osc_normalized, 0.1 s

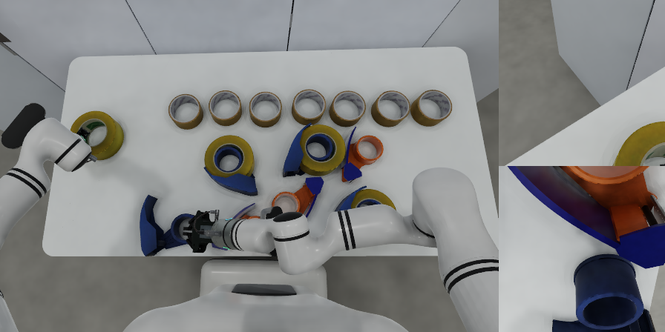R 188 191 104, 5 68 -73, -100 7 0, 0. L 409 506 82, 28 48 -83, 86 -51 0, 46. Camera 159 17 849, 24 4 -97, 1 -100 -4

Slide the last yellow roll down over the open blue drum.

[0.000, 0.000, 0.000, 0.000, 0.000, 0.000, 1.00, 0.001, 0.001, -0.022, 0.000, 0.000, 0.000, -0.51]
